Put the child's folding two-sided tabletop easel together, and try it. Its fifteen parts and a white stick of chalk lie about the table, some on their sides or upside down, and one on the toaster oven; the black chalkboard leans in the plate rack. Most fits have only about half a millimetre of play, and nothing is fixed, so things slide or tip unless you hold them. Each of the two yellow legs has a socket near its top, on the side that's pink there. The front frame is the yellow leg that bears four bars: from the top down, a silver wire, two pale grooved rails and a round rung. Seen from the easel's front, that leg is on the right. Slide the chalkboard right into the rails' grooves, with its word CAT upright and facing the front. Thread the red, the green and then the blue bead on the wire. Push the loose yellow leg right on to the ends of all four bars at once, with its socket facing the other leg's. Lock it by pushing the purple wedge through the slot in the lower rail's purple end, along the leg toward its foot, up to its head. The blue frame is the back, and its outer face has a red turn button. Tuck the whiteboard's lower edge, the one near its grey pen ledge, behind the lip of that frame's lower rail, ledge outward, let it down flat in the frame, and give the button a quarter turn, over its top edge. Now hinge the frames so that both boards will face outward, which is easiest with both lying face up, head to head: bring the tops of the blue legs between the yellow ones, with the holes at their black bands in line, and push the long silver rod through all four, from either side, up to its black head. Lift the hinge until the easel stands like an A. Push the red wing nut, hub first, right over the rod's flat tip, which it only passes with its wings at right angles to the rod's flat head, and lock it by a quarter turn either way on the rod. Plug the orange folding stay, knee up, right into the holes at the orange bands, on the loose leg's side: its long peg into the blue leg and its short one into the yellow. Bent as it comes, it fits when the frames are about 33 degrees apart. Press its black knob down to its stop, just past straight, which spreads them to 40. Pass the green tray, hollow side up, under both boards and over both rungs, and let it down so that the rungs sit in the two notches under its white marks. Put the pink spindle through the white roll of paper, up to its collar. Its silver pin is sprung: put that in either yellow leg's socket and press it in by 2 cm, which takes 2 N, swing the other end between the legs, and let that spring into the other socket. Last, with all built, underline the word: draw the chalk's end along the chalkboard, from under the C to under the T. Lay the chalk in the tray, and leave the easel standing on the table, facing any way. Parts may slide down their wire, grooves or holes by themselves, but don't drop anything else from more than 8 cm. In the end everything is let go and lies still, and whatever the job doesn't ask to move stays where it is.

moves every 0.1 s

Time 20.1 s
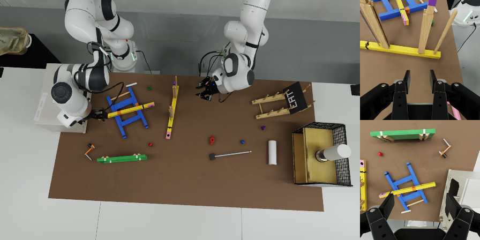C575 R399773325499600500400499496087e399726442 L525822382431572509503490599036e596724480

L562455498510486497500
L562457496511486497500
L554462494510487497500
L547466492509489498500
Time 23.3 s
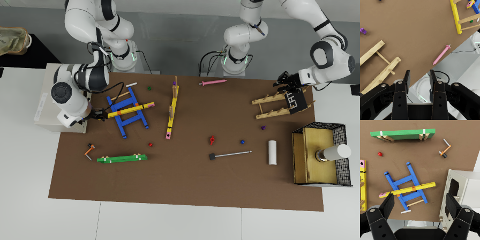C575 R399773325499600500400499496087e399726442 L624791375446584507427449545036e599723470

L550504481513488496500
L550507480512488496500
L550509479512488496500
L537507482509491497500
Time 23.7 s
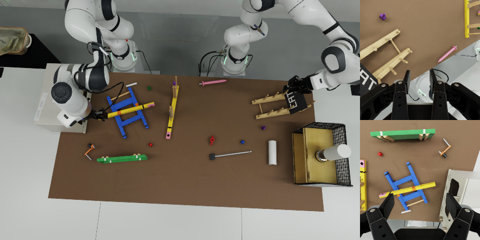C575 R399773325499600500400499496087e399726442 L638793373448585509420448529036e603723460

L537509481509492497500
L538511479510491496500
L544513478511490496500
L535511480509493497500
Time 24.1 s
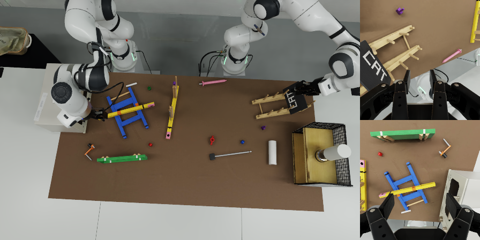C575 R399773325499600500400499496087e399726442 L649797370449585511416448516036e606725451

L536514479508493497500
L538517477509492497500
L542519476509491496500
L534515478507493497500
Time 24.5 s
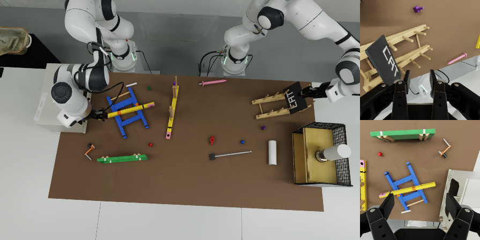C575 R399773325499600500400499496087e399726442 L659801367451586513413450505036e610728442

L534517476507493497500
L533518475507493498500
L533518474507493498500
L530518474506493498500
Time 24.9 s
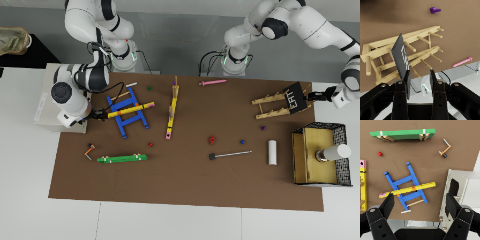C575 R399773325499600500400499496087e399726442 L669807365453587516412453494036e615732433

L520512476504495499500
L516510477503496500500
L514507478502497500500
L513507479501497500500
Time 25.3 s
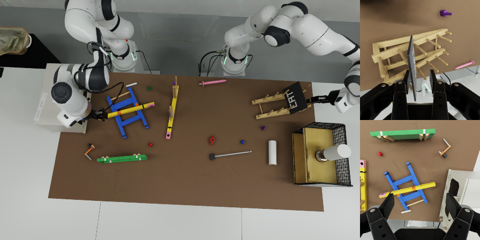C575 R399773325499600500400499496087e399726442 L674810363454587518411455489036e618736428

L512507480501497500500
L510507480
L509507481500497500500
L508506481
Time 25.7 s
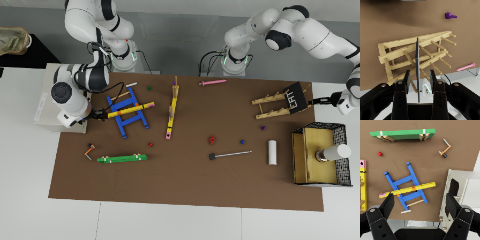C575 R399773325499600500400499496087e399726442 L677812361454587519411456486036e621738425

L507506481500498500500
L506505482
L504504483
L502503483
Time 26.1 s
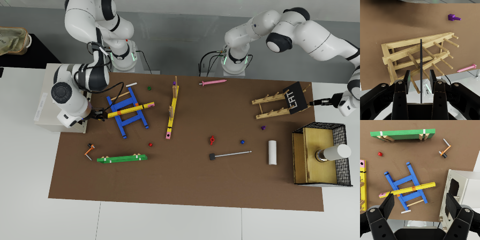C575 R399773325499600500400499496087e399726442 L679813361454587519411457484036e622740423

L500502484
L499501485
L499501485
L499501485
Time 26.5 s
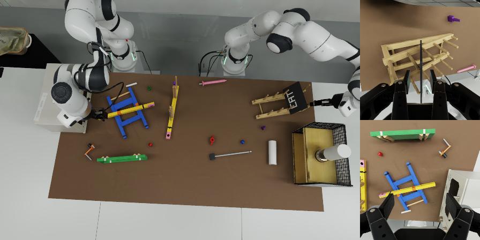C575 R399773325499600500400499496087e399726442 L679813360454587519411456484036e622740423

L499502488
L500503492
L500502495
L500500498
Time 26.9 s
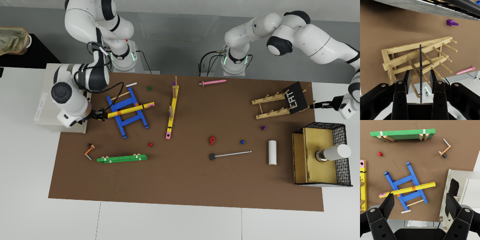C575 R399773325499600500400499496087e399726442 L679814357453587518412456484036e623742421

hold
L499498501
L499499501
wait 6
L494508504500499501500
L491515506
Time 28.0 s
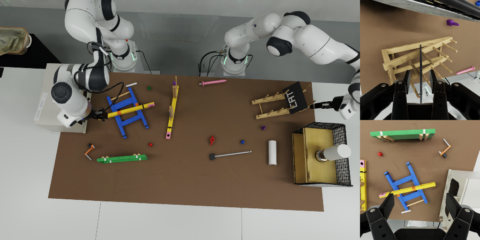C575 R399773325499600500400499496087e399726442 L679814357453586519412456484036e623742420

L489519507
L490520506
L491517505
L492514504
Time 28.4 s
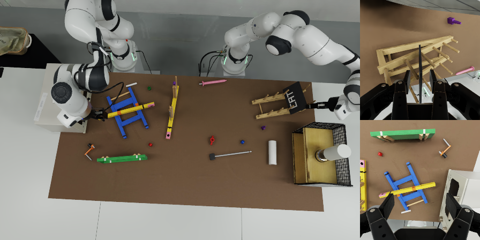C575 R399773325499600500400499496087e399726442 L676819358451585519413454483036e622741421

L494511504
L495510503
L496510503
L496511503
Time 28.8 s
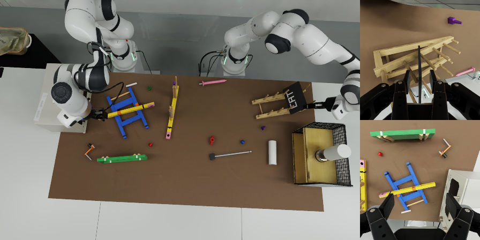C575 R399773325499600500400499496087e399726442 L674821359451585519413454483036e621740422

L497509503
L498507502
L500504502
L501503501
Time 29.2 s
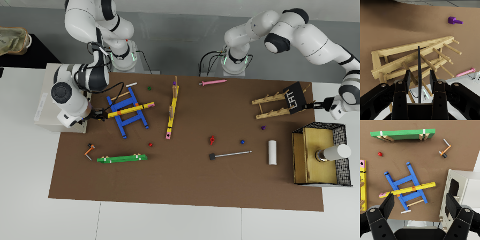C575 R399773325499600500400499496087e399726442 L673823359451585518413454483036e620740423

L501502501
L501502502
L500501502
L501501502
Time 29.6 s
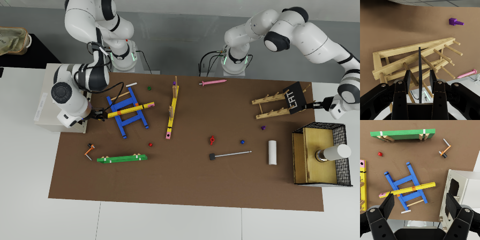C575 R399773325499600500400499496087e399726442 L673824359452586517412455483036e619739424

hold
hold
hold
L500501500500500500464
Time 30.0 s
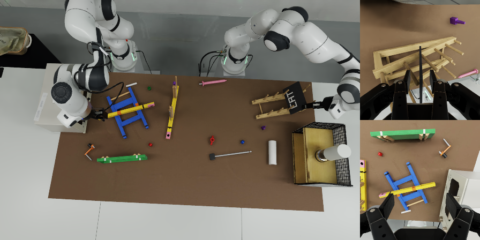C575 R399773325499600500400499496087e399726442 L673824360453586518412455484036e619738424

L500500500500499500464
L501500500500499500464
L501500500500500500481
L502501500500500500495
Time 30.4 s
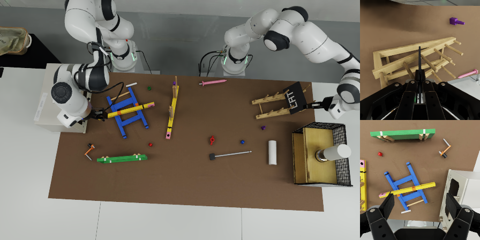C575 R399773325499600500400499496087e399726442 L673824360453587517412456483005e619738424

L501502501500500500495
L502501501500500500495
L502501500
L502501500
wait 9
L506489501
L511478502
L516467503
L517459503
